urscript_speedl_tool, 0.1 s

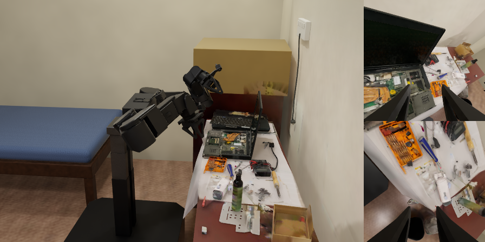R 71 611 1492, 42 91 -5, 70 -36 -62, 36. L 192 518 1872, 64 42 -64, -45 -47 -76, 44. Base. Camera 807, 0 34 94, 100 0 0

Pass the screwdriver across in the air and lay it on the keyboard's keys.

speedl(in_tool([0.000, 0.000, 0.000, 0.00, 0.00, 0.00]), a=5) # right
rq_move(164) # right
speedl(in_tool([0.000, 0.000, 0.000, 0.00, 0.00, 0.00]), a=5) # left
rq_move(140) # left
set_base([0.032, 0.000, 0.00])
